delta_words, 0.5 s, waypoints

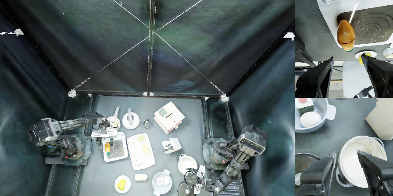R 250 1148 60, -58 73 36, 30 -22 93, 35. L -238 1141 213, 2 83 -56, 100 2 7, 49. Camera 1241, 2 90 44, 100 -2 0

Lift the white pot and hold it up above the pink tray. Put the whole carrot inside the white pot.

R right 31 down 4 away 11 tipaway 1 ccw 34 tipright 1 close 1 L right 0 tipaway 0 open 1
